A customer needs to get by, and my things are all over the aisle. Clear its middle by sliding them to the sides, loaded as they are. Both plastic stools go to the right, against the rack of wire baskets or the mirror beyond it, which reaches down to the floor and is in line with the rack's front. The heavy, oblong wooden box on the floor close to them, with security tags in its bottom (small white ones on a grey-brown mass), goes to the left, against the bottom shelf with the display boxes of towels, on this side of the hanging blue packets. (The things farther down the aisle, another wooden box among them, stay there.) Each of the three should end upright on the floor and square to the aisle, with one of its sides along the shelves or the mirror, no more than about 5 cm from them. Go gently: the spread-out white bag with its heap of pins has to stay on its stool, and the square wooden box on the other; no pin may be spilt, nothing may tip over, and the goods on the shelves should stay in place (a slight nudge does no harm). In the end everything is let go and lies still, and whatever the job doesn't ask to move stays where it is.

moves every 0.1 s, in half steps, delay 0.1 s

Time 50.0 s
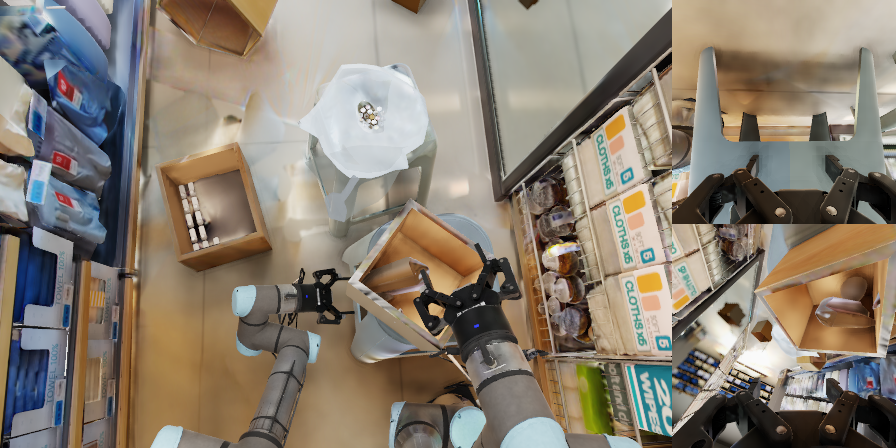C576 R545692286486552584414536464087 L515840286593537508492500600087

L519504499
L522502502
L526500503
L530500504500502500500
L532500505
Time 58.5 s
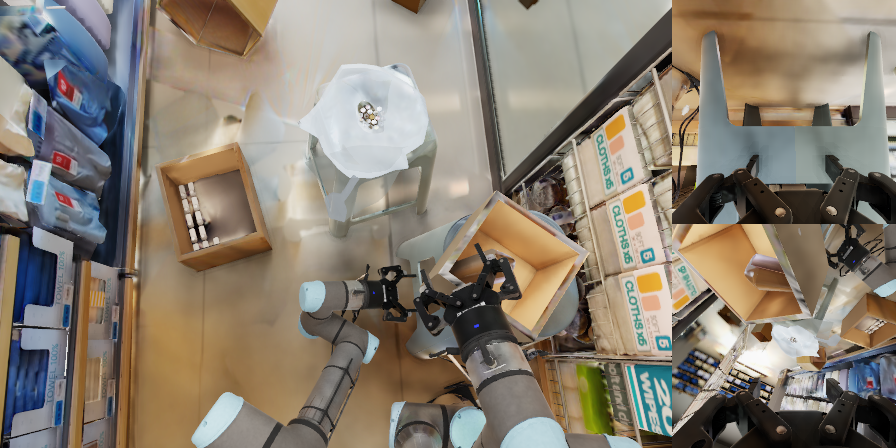C576 R545692286486552584414536464087 L557835287594534506493500600087

L381482542496472507500
L359474568495460511500
L343470590492450514500
L332466606491444516500
L328464615490440516500
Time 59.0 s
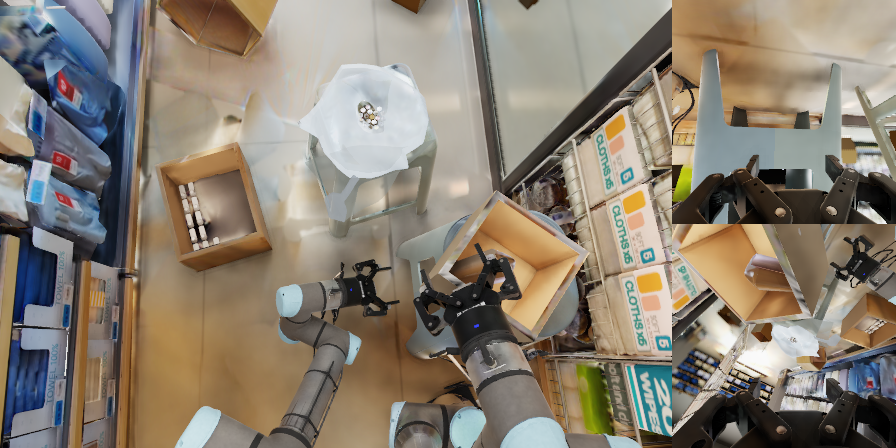C576 R545692286486552584414536464087 L538832296589539522475502597087

L324462620489440518500
L327464625489438518500
L332464631491436518500
L353470645491436518500
L373476656491436518500
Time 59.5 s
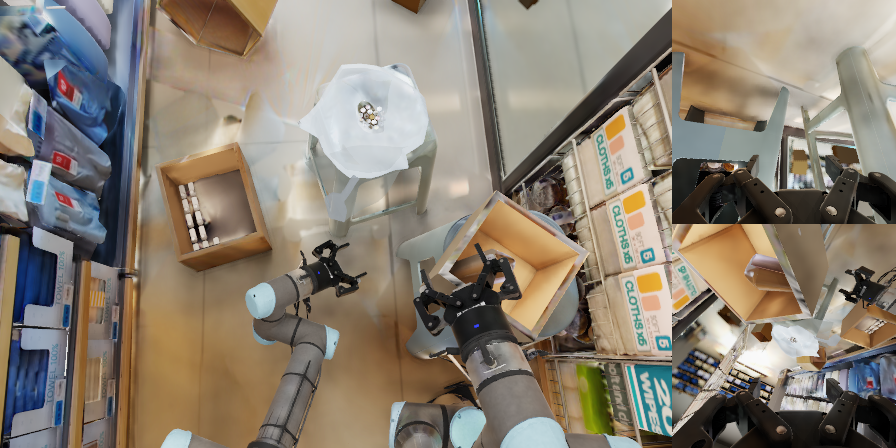C576 R545692286486552584414536464087 L513827315574549546446503584087

L406486657491440516500
L433494654492446514500
L459504630492456512500
L475508607495466509500
L489508572497476505500
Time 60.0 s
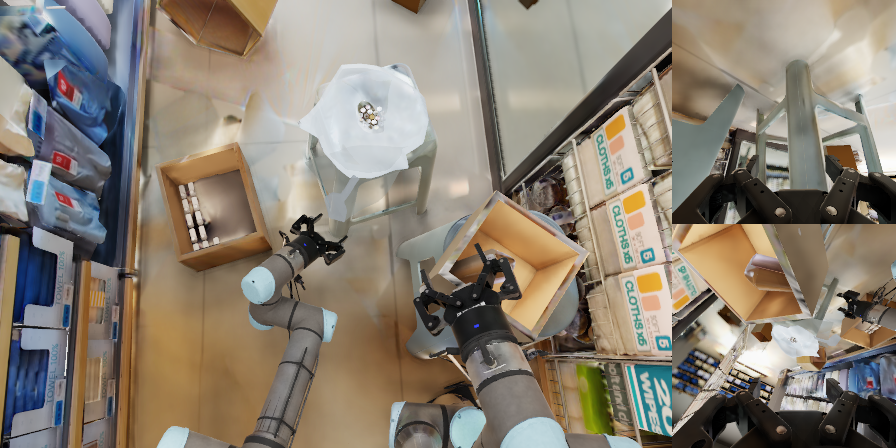C576 R545692286486552584414536464087 L501825336555556562425501566087

L496506545499486504500
L500504525499492502500
L501504513
L502504507
L501504504
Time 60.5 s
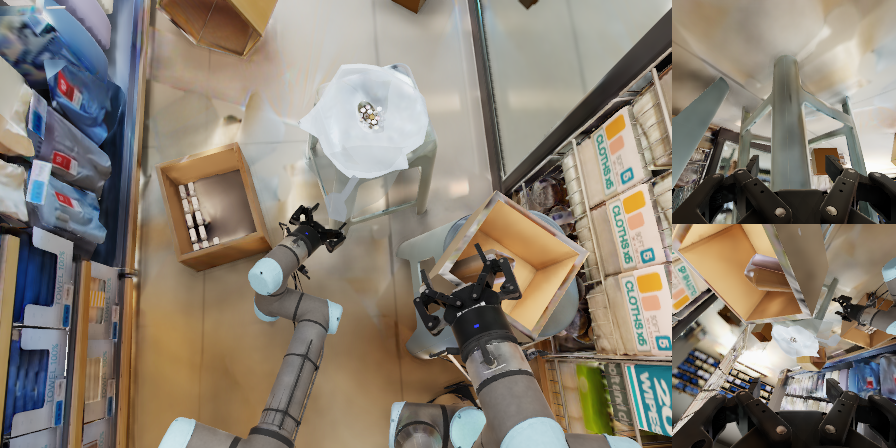C576 R545692286486552584414536464087 L500825342550557565421500561087

L501504502
hold
hold
hold
hold
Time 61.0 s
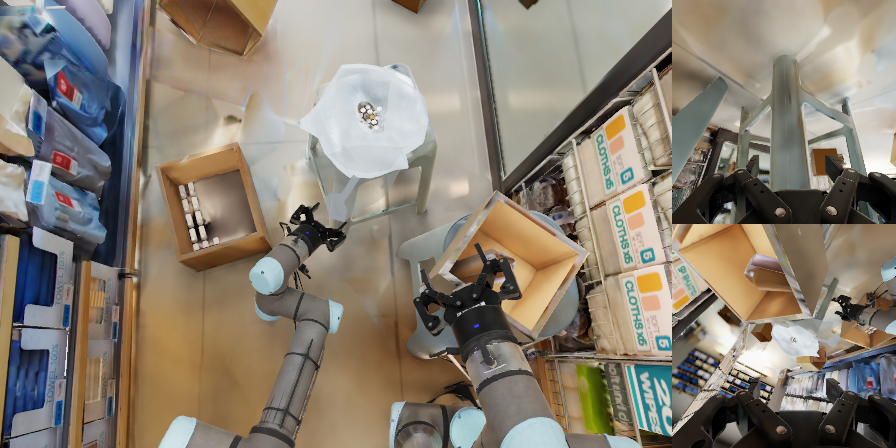C576 R545692286486552584414536464087 L500826342550557565421500561087

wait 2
L508508508
L514516516
L527530530
L536544543
L540542550
L542540553
L538528550
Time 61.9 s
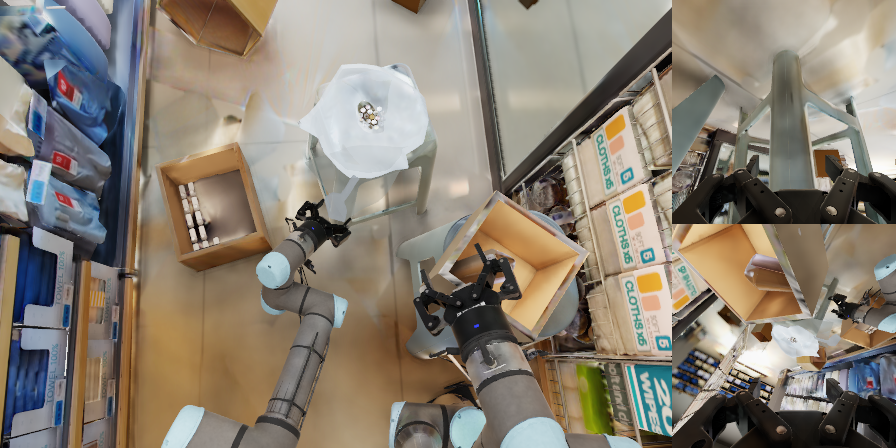C576 R545692286486552584414536464087 L505831347550557565421500561087

L536520545
L531514539
L527510536
L520506526
L512504518
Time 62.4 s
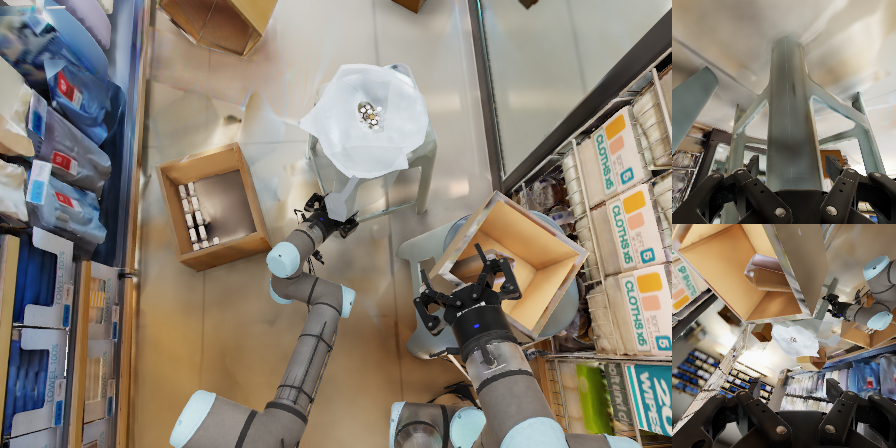C576 R545692286486552584414536464087 L510833354550557565421500561087

L506502510
L503502505
hold
hold
hold
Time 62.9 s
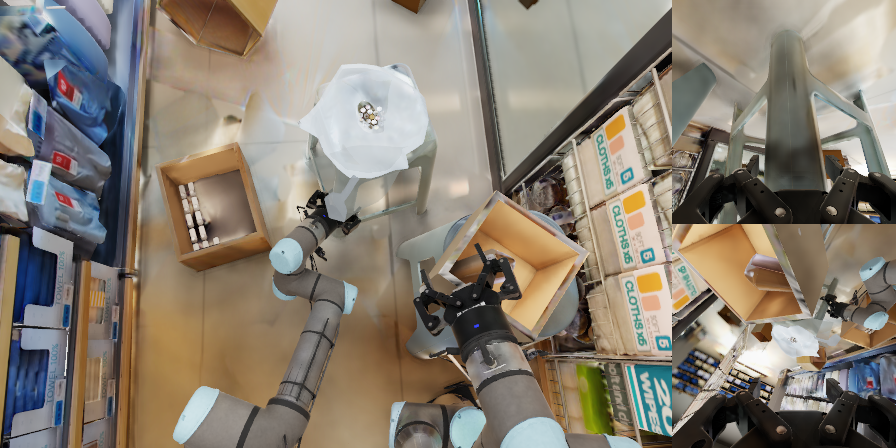C576 R545692286486552584414536464087 L511834355550557565421500561087

hold
hold
L499500498500498500460
L499500498500498500460
L499498498500498500460
L500496500
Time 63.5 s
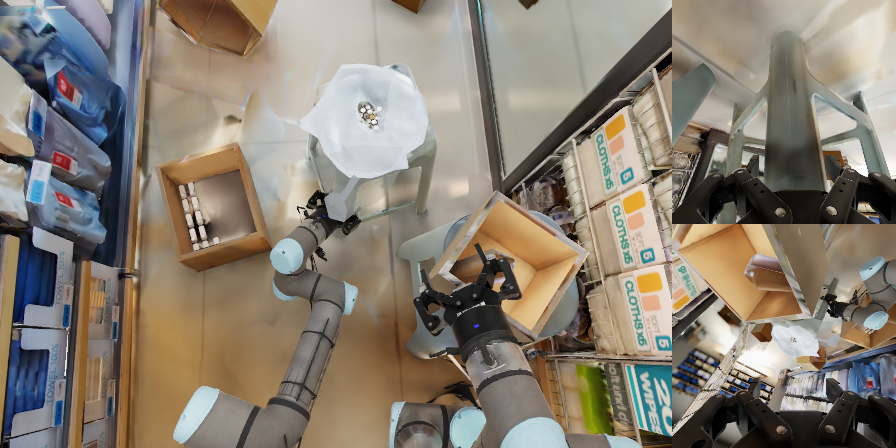C576 R545692286486552584414536464087 L510834355549557565420500560078

L500494500500500500460
L500494500500500500460
L500494500500500500460
L500496500500500500460
L499496502
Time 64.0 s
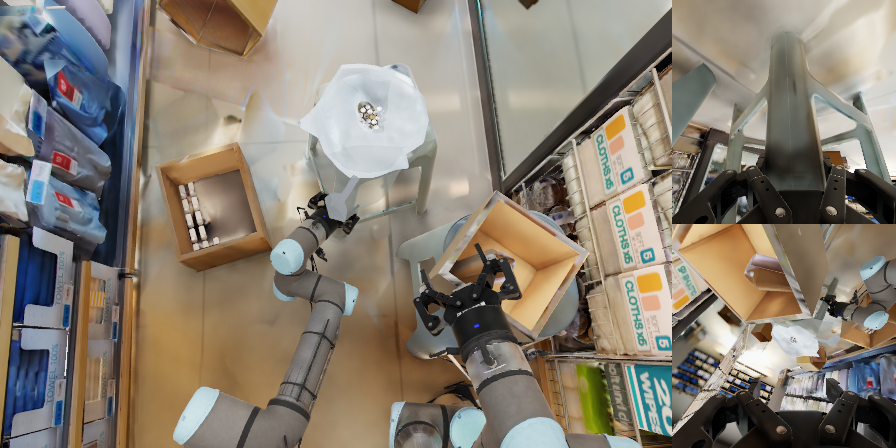C576 R545692286486552584414536464087 L510834355549558565420500560070

hold
hold
hold
L500496500
L500494500
L506490500
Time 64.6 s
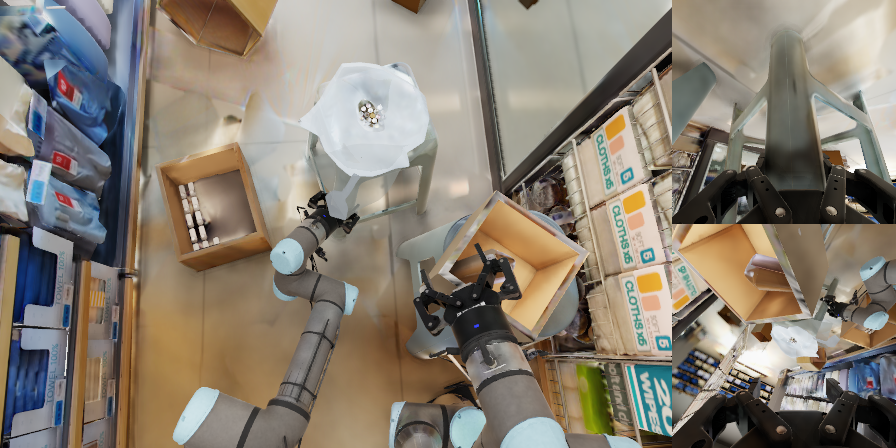C576 R545692286486552584414536464087 L510833355549557565420500560070

L513486499
L527484501500504500490
L539484500
L555486503500508500490
L568490502500508500490
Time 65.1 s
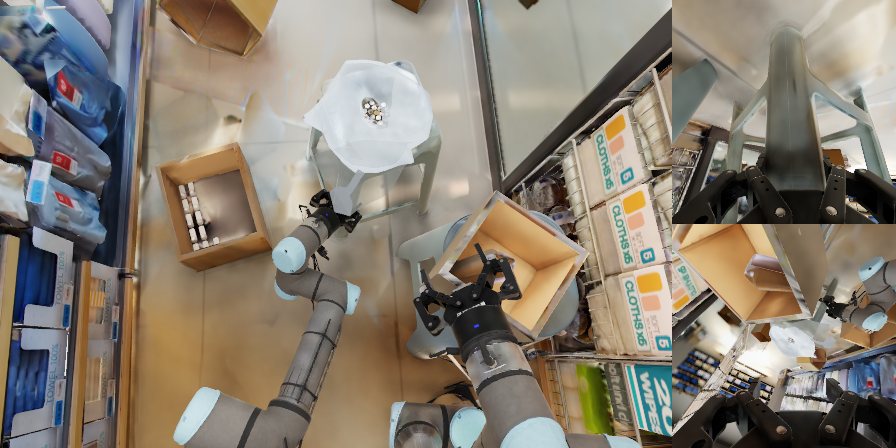C576 R545692286486552584414536464087 L513830355550557565421500561070

L578498504500510500490
L581504505500512500490
L583508506500514500490
L585508507498516499490
L585510507498516499490
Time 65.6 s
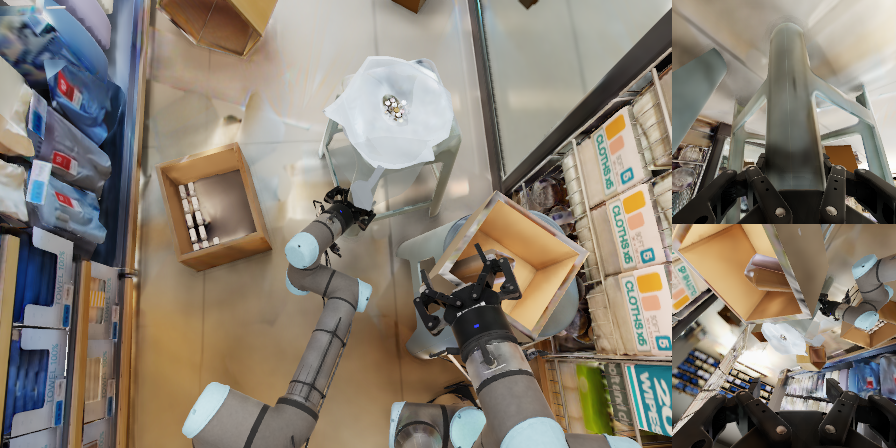C576 R545692286486552584414536464087 L525829356554557563424500565070

L585510508498516501490
L585510508498516501490
L583510508499516502490
L580510509500516500490
L576510508500516500490
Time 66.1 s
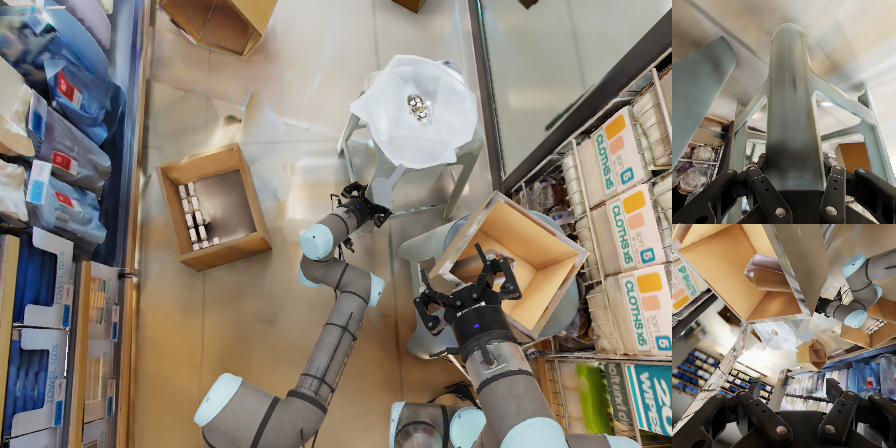C576 R545692286486552584414536464087 L537829358558557558430500571070

L573510507498516499490
L569510506498514499490
L564510507498512501490
L562510507498512501490
L559510506499510502490
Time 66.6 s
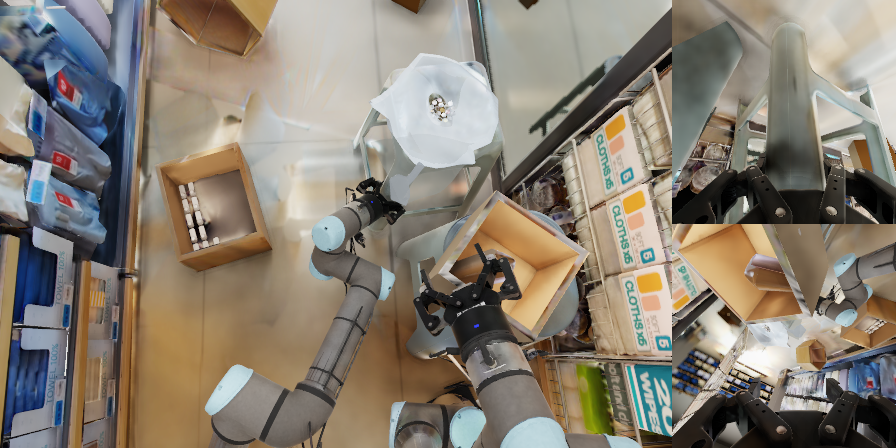C576 R545692286486552584414536464087 L547829359562557554435500576069

L557510505500510500490
L553510504500508500490
L551510503500508500490
L549510503498506499490
L547512502498506499490
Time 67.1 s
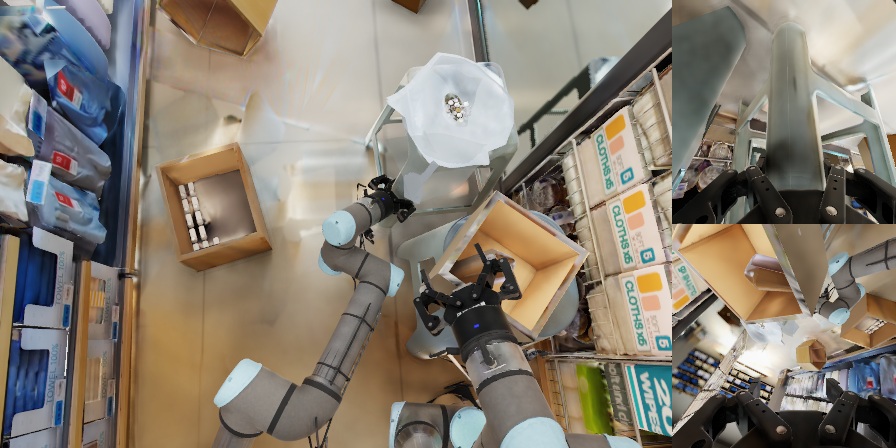C576 R545692286486552584414536464087 L554829360565557551438500578069

L543514501
L541518501498506501490
L537522500
L535526499
L527528499
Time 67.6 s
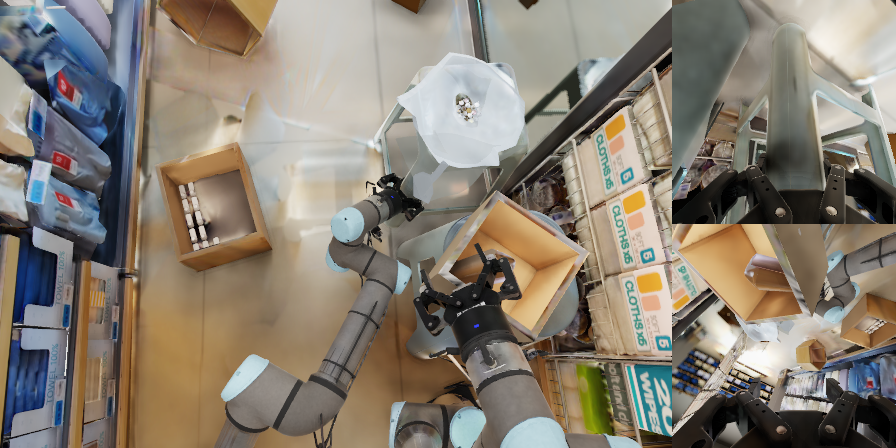C576 R545692286486552584414536464087 L560830361566557549440500580069

L519528499
L513524499
L506522500
L504518499
L502516499
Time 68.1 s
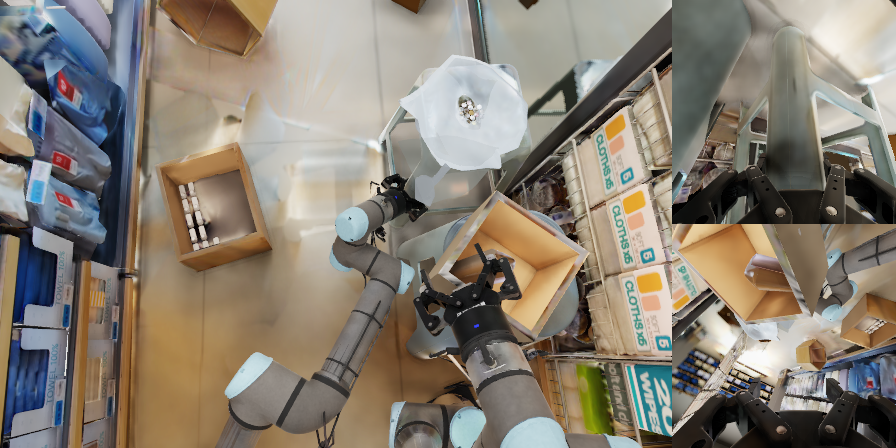C576 R545692286486552584414536464087 L562831361566557549440500580069

L502514499
L502514499
L502512499
L502512499
L501510498
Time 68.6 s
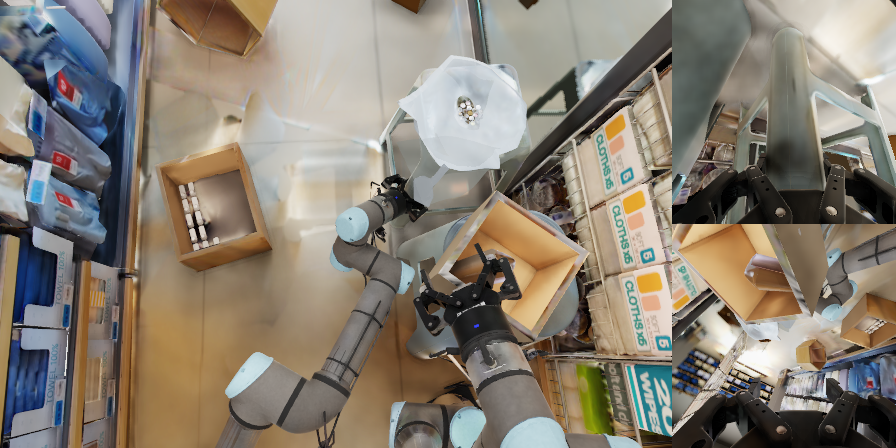C576 R545692286486552584414536464087 L563832361566557549441500580069

L500506500
hold
hold
hold
L500496500
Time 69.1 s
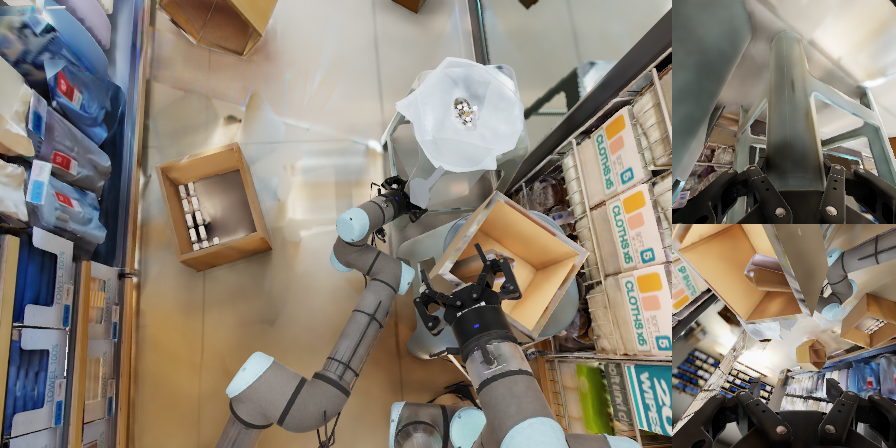C576 R545692286486552584414536464087 L563834360566558548441500580069

L500494500
L500494500
L500494500
L500494500
L500494500
L500494500
L500496500
L500496500502500499519
L500496500502500499519
L500498500502500499519
L500502500500500500519
L486500490500500500519
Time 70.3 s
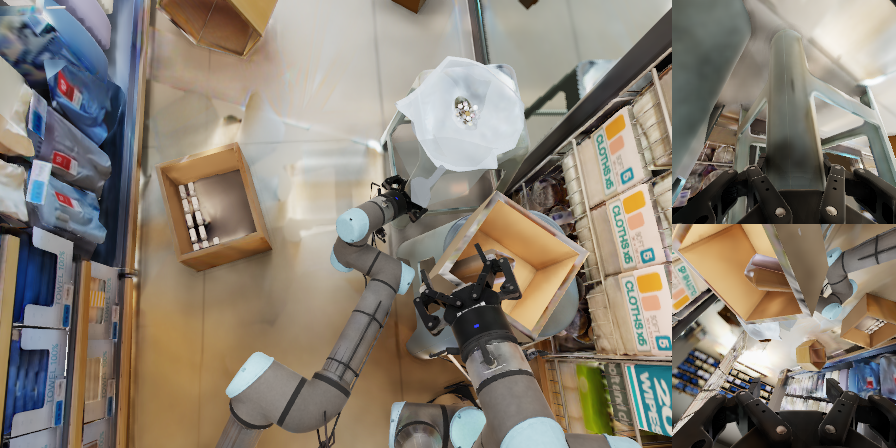C576 R545692286486552584414536464087 L563832361566557549441500580083

L474502481
L447492465
L424482452
L390470439499504502500
L362462427499506504500
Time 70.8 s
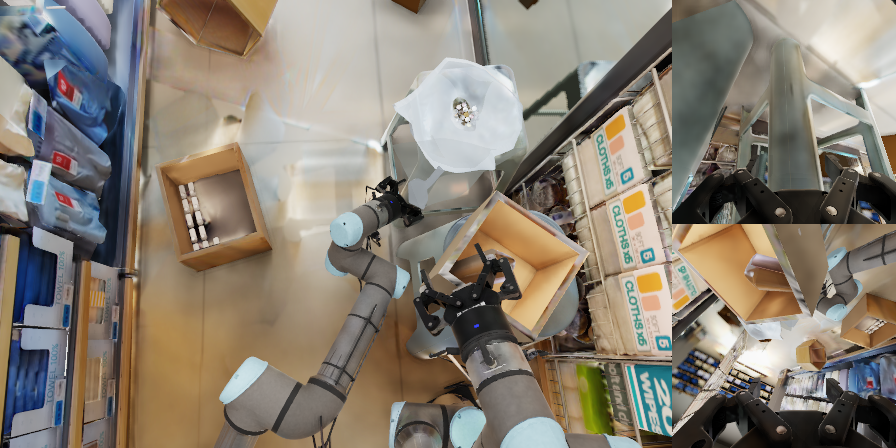C576 R545692286486552584414536464087 L556831356566557549441500581087

L333460420504524516500
L311462416508540525500
L295470415512562539500
L282476416514578547500
L274480418516590554500
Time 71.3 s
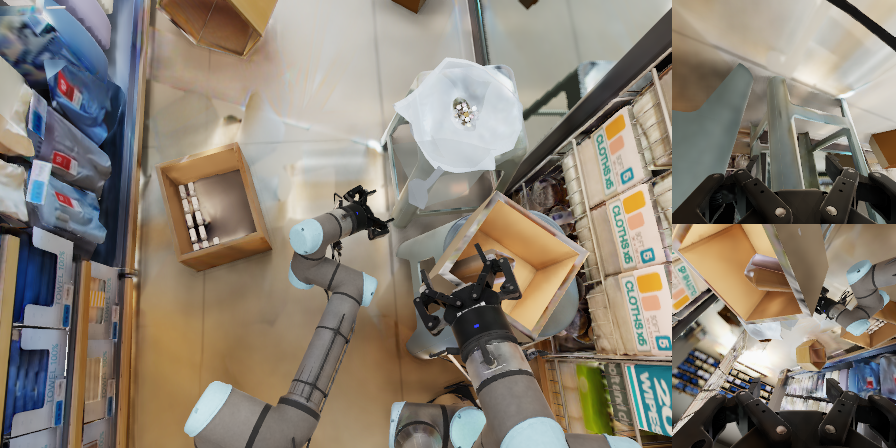C576 R545692286486552584414536464087 L530825345567563539458490590087

L269482419517598559500
L267480418519602559500
L265478418519604561500
L264482422519604561500
L261484425519604561500
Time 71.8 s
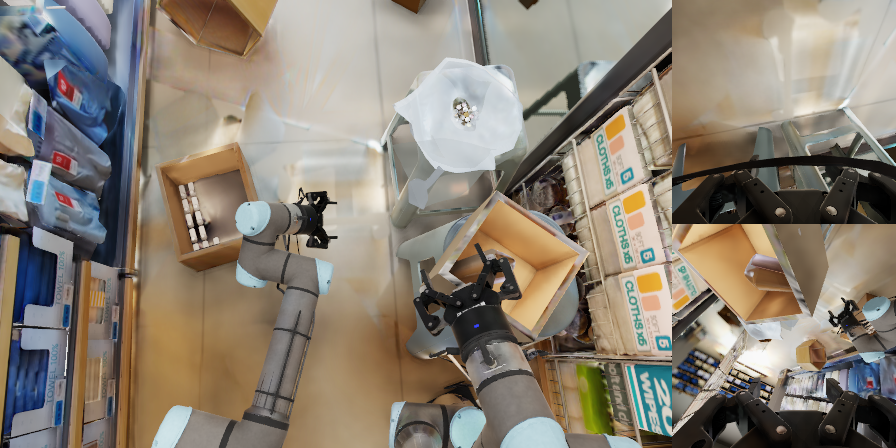C576 R545692286486552584414536464087 L496822334557581514512475596087

L266494439515600558500
L270502452516596556500
L279512473513588551500
L287528490512580547500
L299538508511572542500
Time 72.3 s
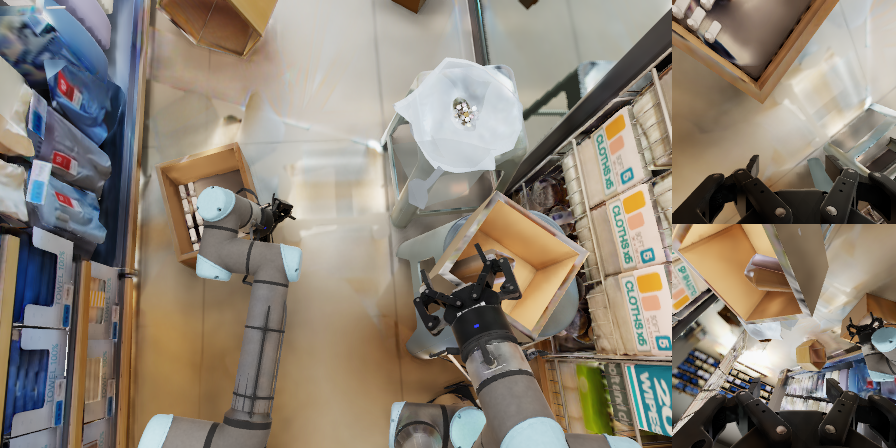C576 R545692286486552584414536464087 L462821327534594500563477574087

L308544519510566540500
L316550529508562538500
L321552534509558536500
L331552535508556533500
L339550535508552533500
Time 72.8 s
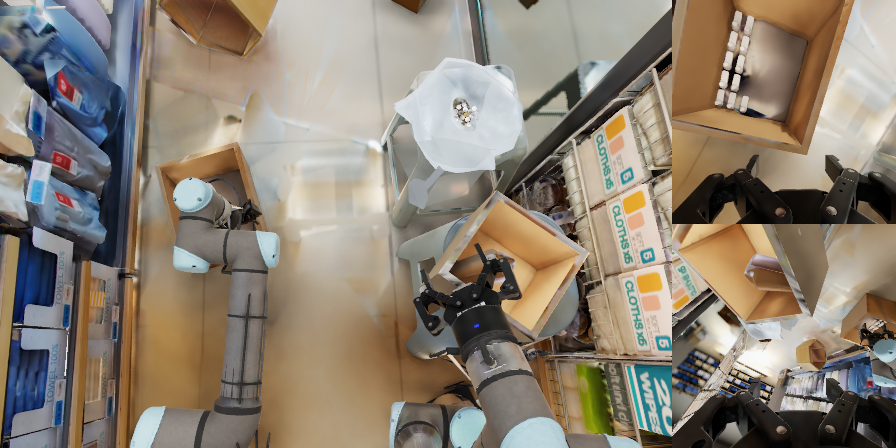C576 R545692286486552584414536464087 L434827331514599498587489548087

L366544530505544526500
L387538525504536522500
L423528516502524515500
L452520510502514509500
L474514505500508506500
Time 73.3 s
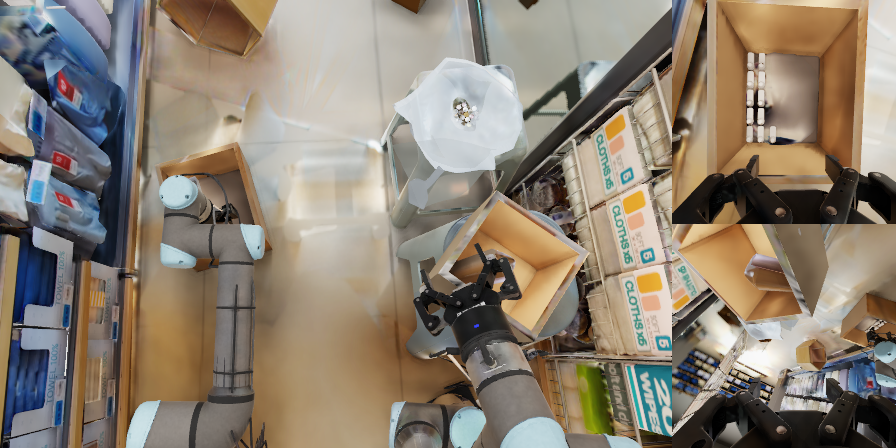C576 R545692286486552584414536464087 L417832334502600500596499530087

L487512503
L492512500
L496510499
L496510499
L498508499
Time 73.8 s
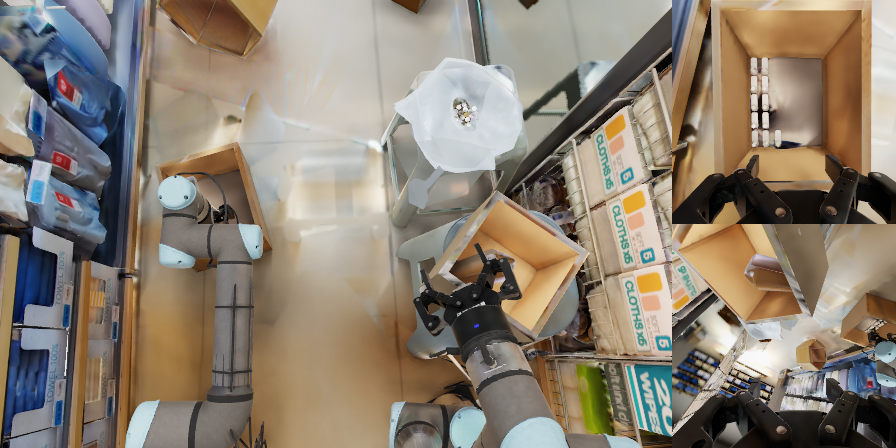C576 R545692286486552584414536464087 L415832335500600500596500528087

L500504500
hold
hold
hold
L502496501
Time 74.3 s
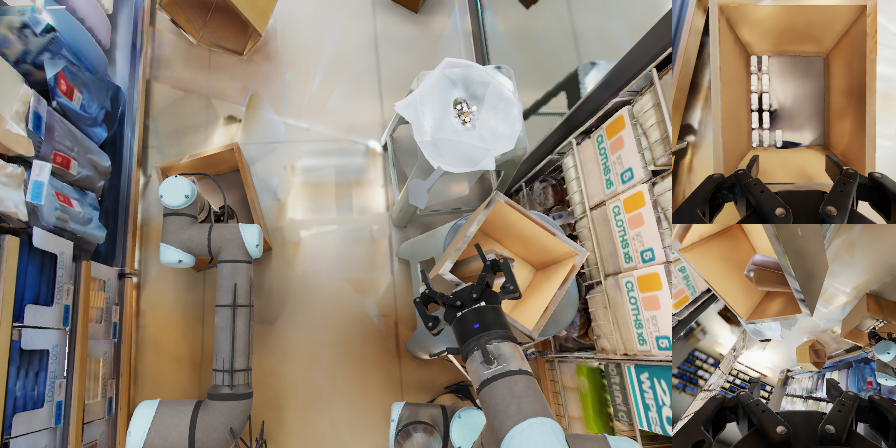C576 R545692286486552584414536464087 L415833335500600500596500528087

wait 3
L502512499497500497500
L505524497495500497500
L508552494487500494500
L509578490481500495500
L512600487475500493500
L513612483469500492500
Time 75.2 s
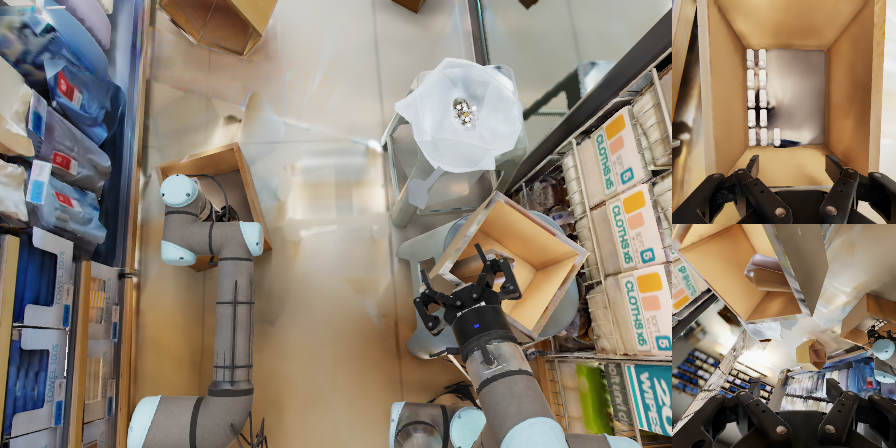C576 R545692286486552584414536464087 L417839334502600494596500528087

L513616476465500491500
L513614468461500490500
L512604464461500490500
L513594460461500490500
L510576463465500491500
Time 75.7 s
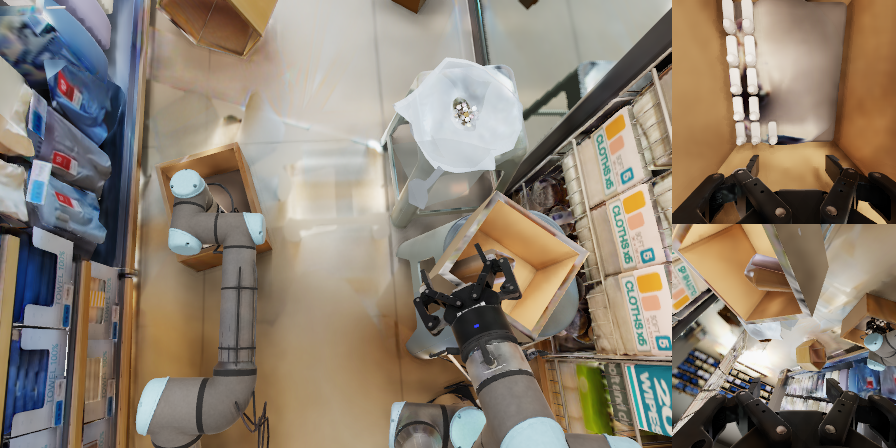C576 R545692286486552584414536464087 L419856330507597476596500528087

L509564465472500490500
L506544469479500494500
L506528471486500496500
L502516471492502498500
L500510469
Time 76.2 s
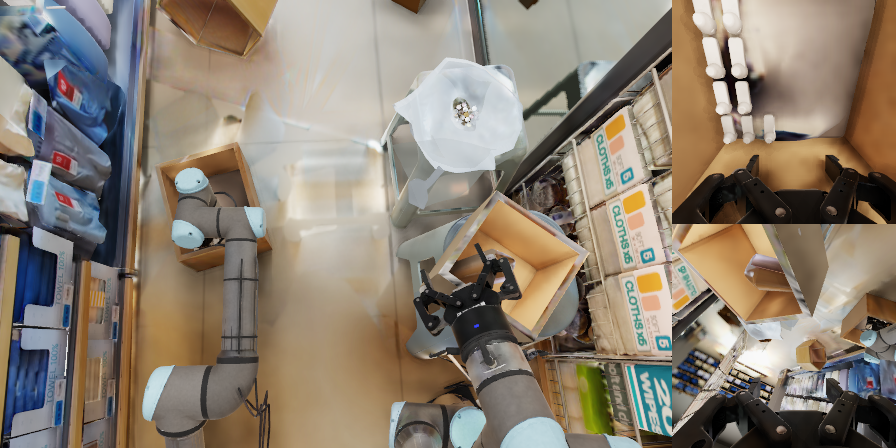C576 R545692286486552584414536464087 L420863326510593465596500528087

L496502462496504499500
L494498455498506499500
L491498448498508499500
L489496443500510500500
L485496440500512500500
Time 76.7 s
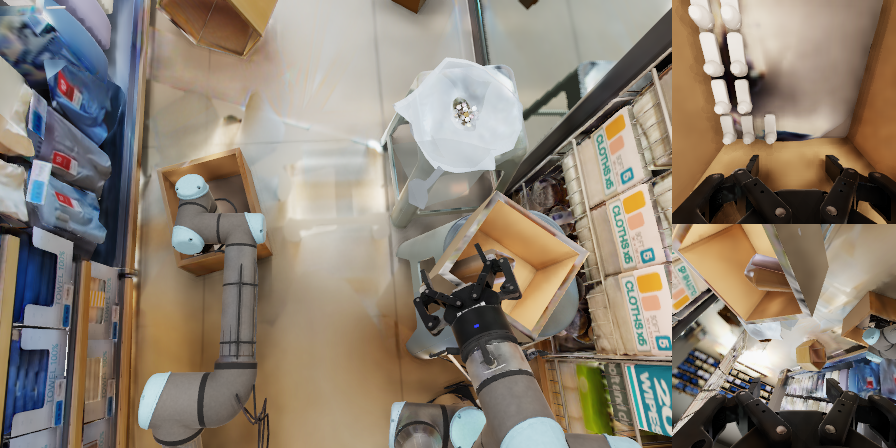C576 R545692286486552584414536464087 L420863320510593464597500526087

L482496437500512500500
L480496437500514500500
L477496438498514499500
L477496438498516499500
L476496437498516499500
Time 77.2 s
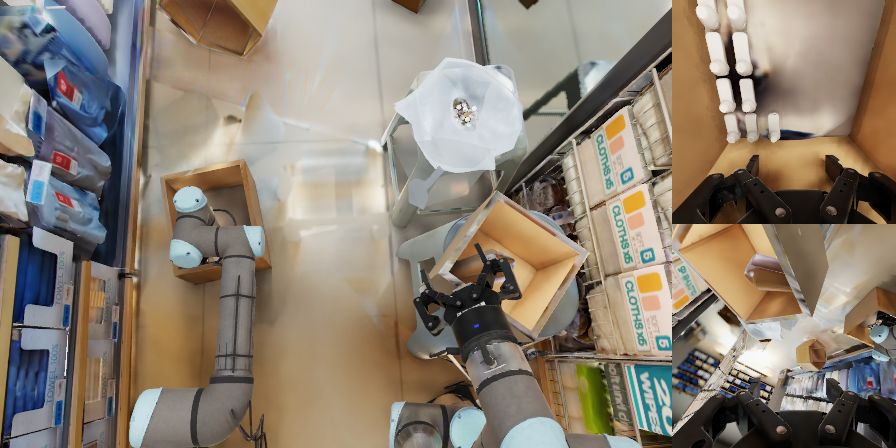C576 R545692286486552584414536464087 L417863311508593464598499519087

L475496439500516500500
L473496439499516502500
L473496439499516502500
L471496440499516502500
L469498440498516499500
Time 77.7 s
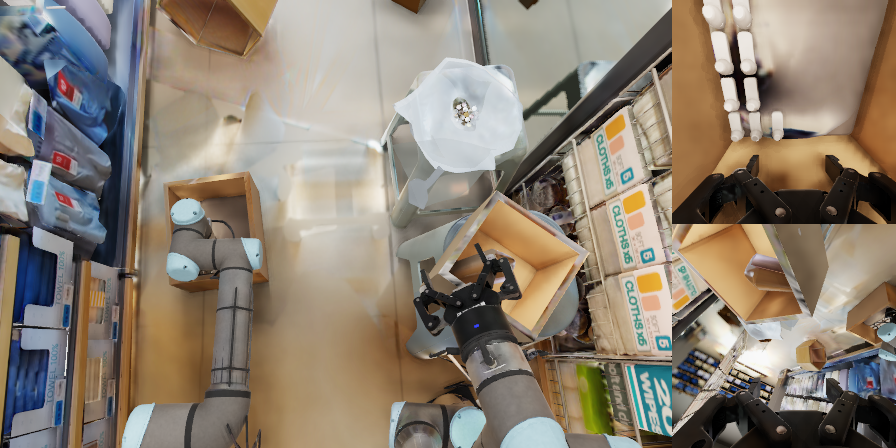C576 R545692286486552584414536464087 L414862303504593463599500511087

L469498440498518499500
L468498442498518499500
L466496441500518500500
L466496441500516500500
L466496441500516500500
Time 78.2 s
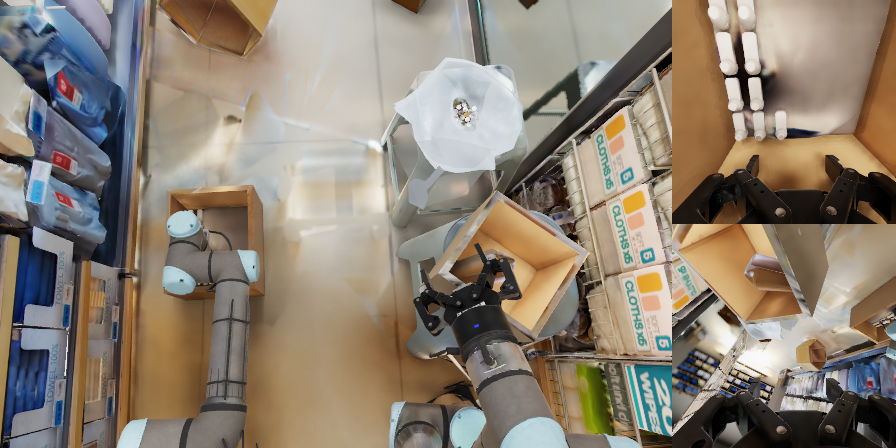C576 R545692286486552584414536464087 L410862294502593463600499502087

L466496441499516502500
L466496443498514501500
L466496443498514501500
L464496443498514499500
L464498443500514500500
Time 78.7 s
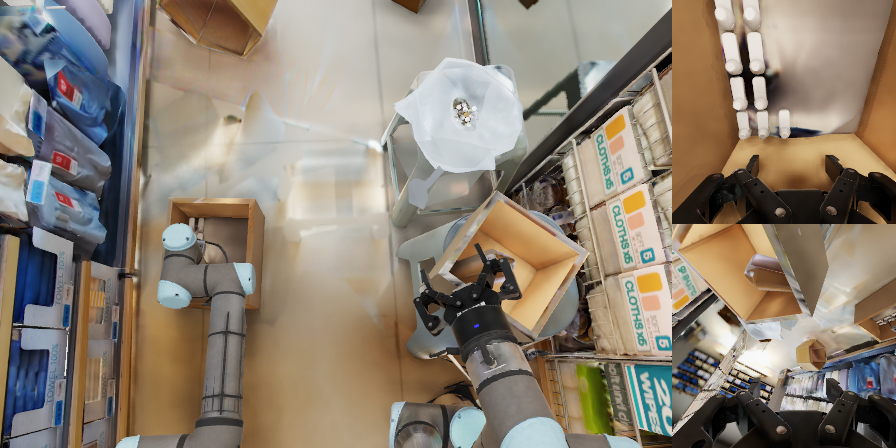C576 R545692286486552584414536464087 L405861286498593463600500495087

L464498441500512500500
L464498441500512500500
L466498441499510502500
L468496442498508501500
L469496440498506501500
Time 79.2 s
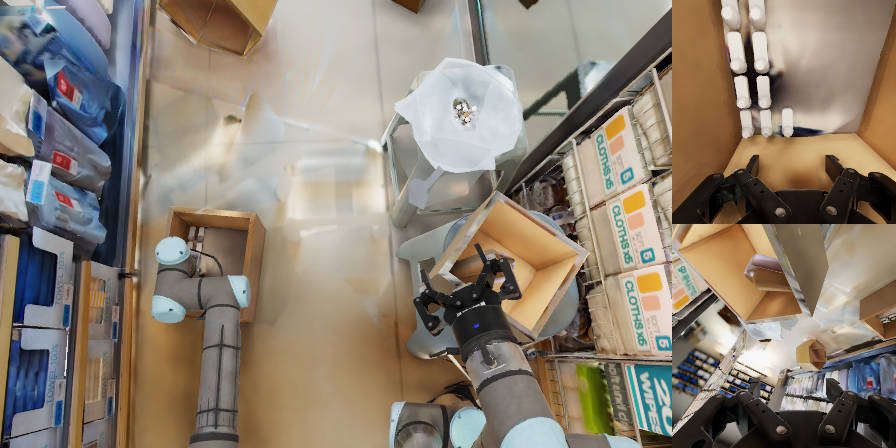C576 R545692286486552584414536464087 L401861278496593463599500489087

L471496438
L473496439
L474496437
L476496437
L476498437
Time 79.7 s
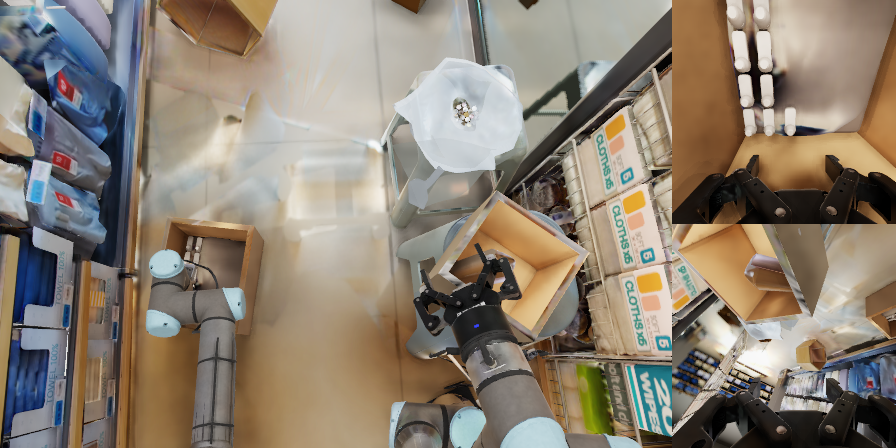C576 R545692286486552584414536464087 L397860270496593463599500488087

L476498437
L478498442
L480498445
L482498452
L483498456
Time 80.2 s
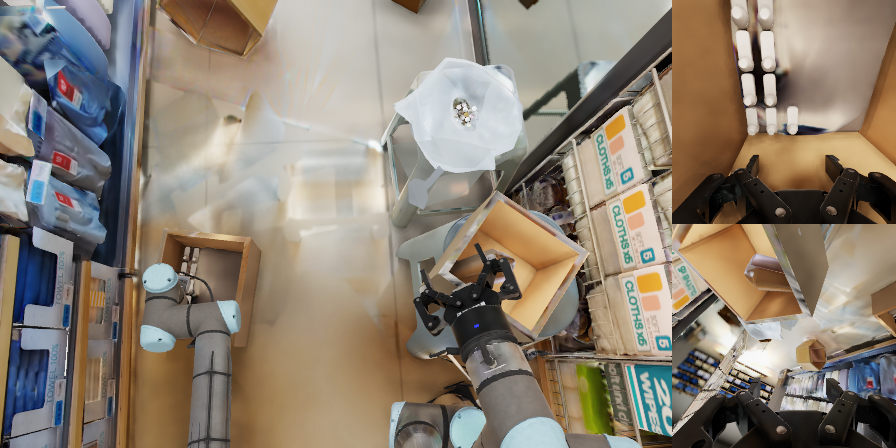C576 R545692286486552584414536464087 L394860262496593463599500488087

L486498461
L487498463
L489498472
L491500479
L493500486
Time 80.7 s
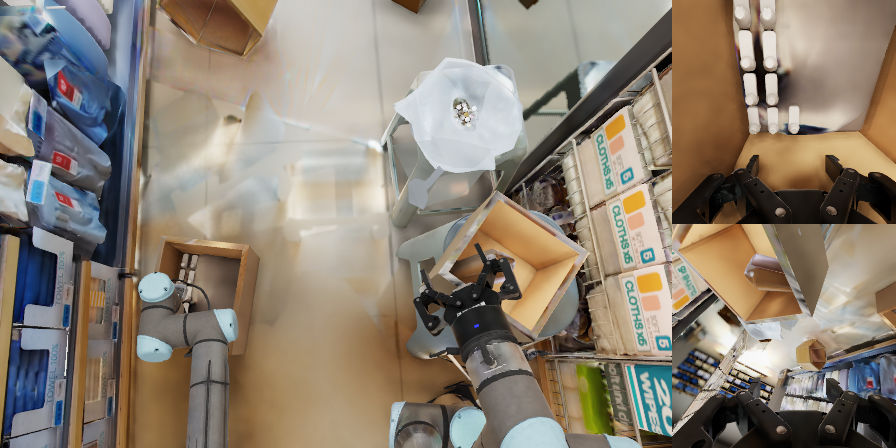C576 R545692286486552584414536464087 L393859258496593463599500488087

L494500490
L496500493
L495500495
L497500495
L497500495
L495500488
L494500484
L490500477
L487500470
L483500462
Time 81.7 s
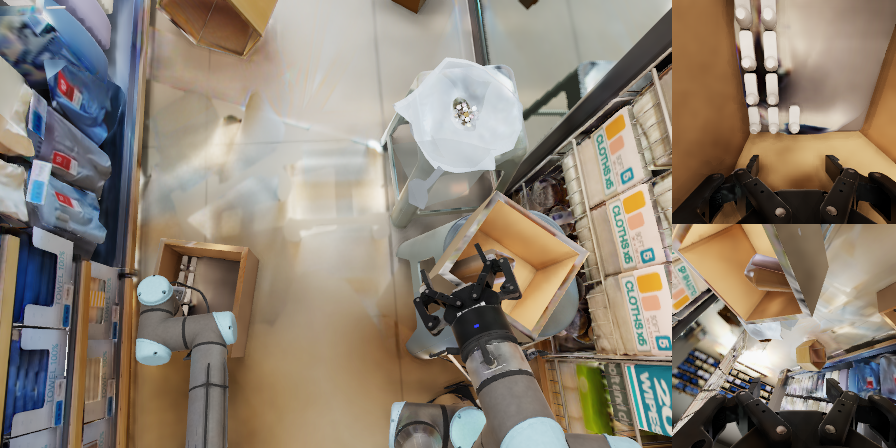C576 R545692286486552584414536464087 L392859256496593463599500488087

L481500455
L476500450
L475498446
L474498443
L474498441
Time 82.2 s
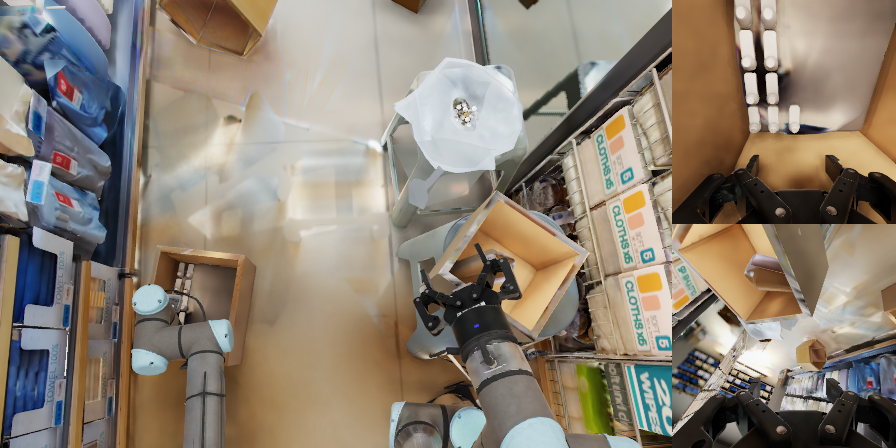C576 R545692286486552584414536464087 L389859249496593463599500488087

L475498439
L475498439
L477498440
L477498438
L479498438500498500500
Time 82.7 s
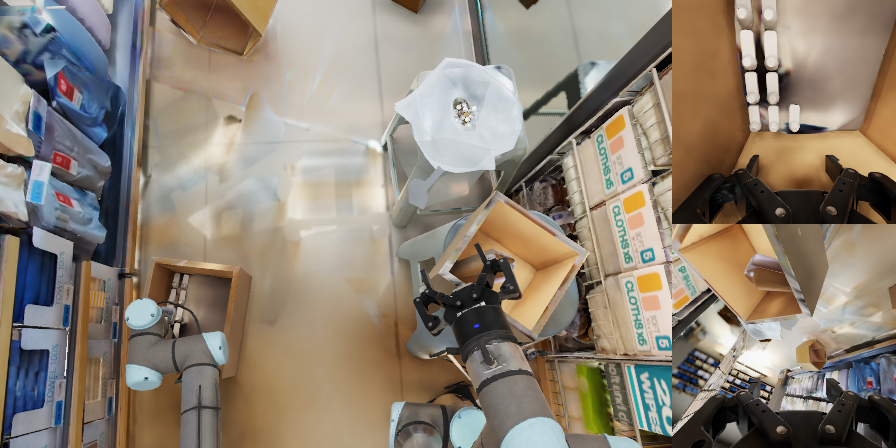C576 R545692286486552584414536464087 L386859241496593463599500488087

L482498437
L484498438500494500500
L486498436498492499500
L488498437498492499500
L491498435498490499500
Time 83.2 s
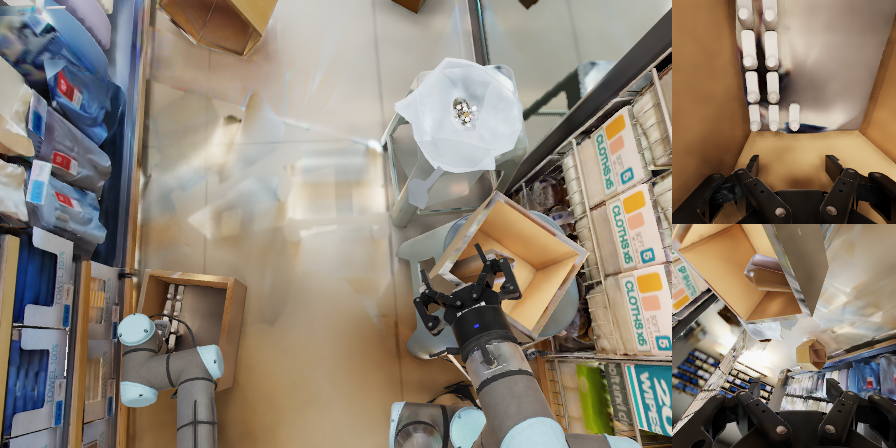C576 R545692286486552584414536464087 L384858233497593463599500490087

L493498436498490499500
L495500434498490499500
L497500435498488499500
L497500435498488499500
L499498435498488499500
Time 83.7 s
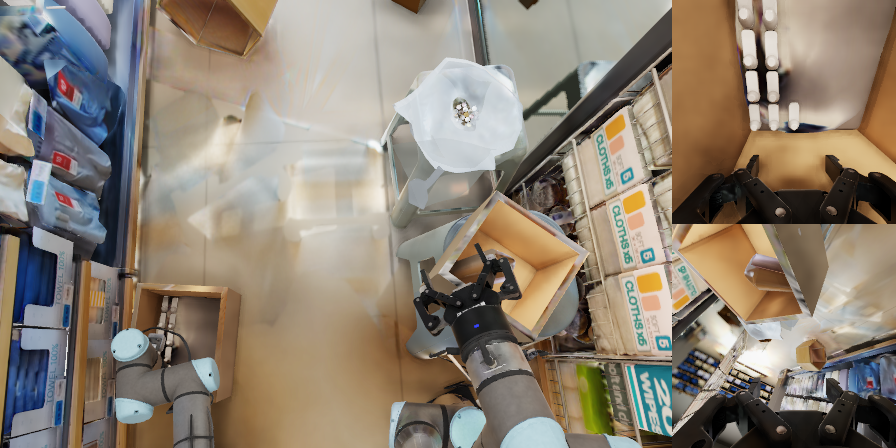C576 R545692286486552584414536464087 L383858224499593463600499495087

L499498435499488502500
L499498435499490502500
L501498436499490502500
L501498436498490499500
L501498436498490499500
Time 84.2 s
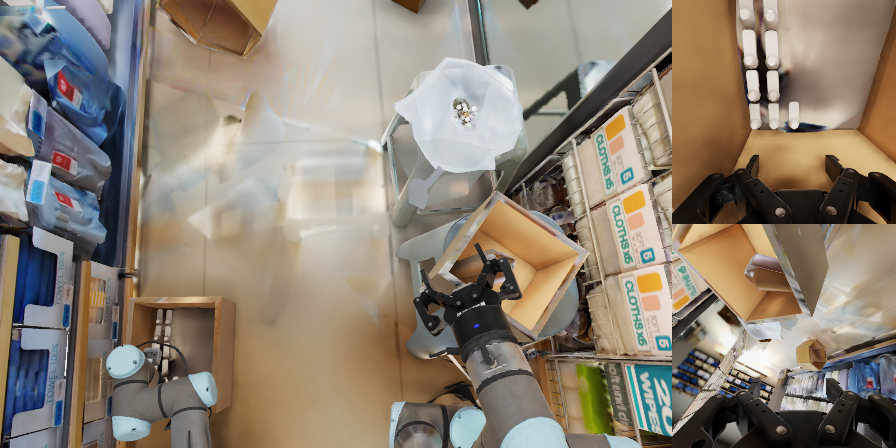C576 R545692286486552584414536464087 L383857215500593463600500501087

L502500440498490499500
L501500442498492499500
L500500448498494499500
L500500452
L499500458
